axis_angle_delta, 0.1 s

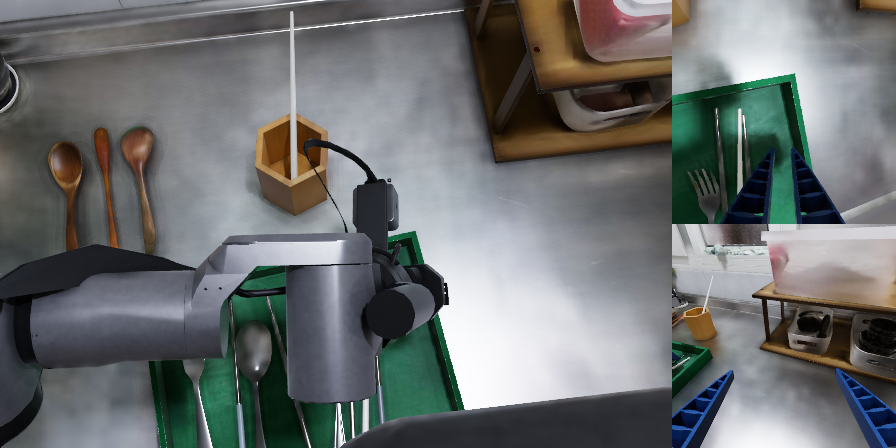R 246 -409 204, 90 37 -25, 38 -93 -1, 101. L 304 -66 66, 25 -30 -92, -8 -95 29, 16. Camera 140 28 841, 31 -4 -95, -12 -99 0

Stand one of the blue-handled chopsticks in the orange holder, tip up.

left position: -3.9 0.9 -0.7; rotation: 0.71 0.70 -0.04 9.9; gripper: 1.5
